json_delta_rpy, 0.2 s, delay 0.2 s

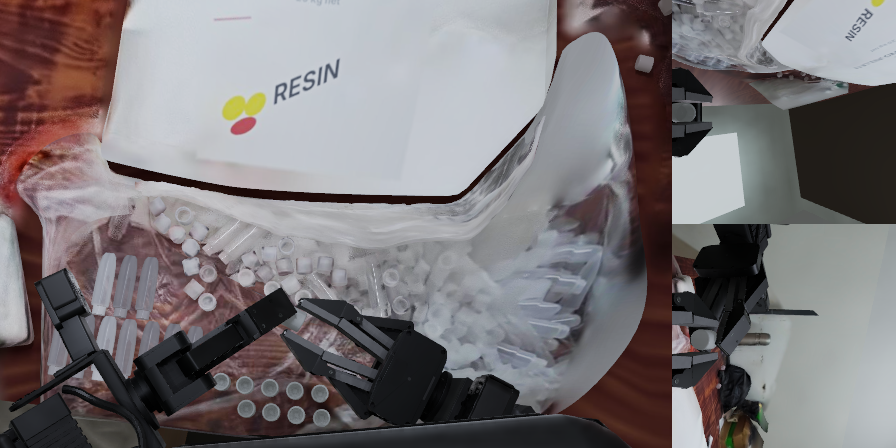R 250 26 201, 52 83 17, 85 -53 0, 24. L 264 53 207, 50 -86 -8, -9 -14 99, 18. Camera 151 6 915, 26 -2 -97, -7 -100 0

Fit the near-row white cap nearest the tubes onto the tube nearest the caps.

{"right": {"position": {"x": 0.5, "y": 0.4, "z": 0.0}, "rotation": {"roll": -0.2, "pitch": 0.1, "yaw": 0.0}, "grip": 0.07}, "left": {"position": {"x": 0.3, "y": 0.3, "z": 0.0}, "grip": 0.06}}
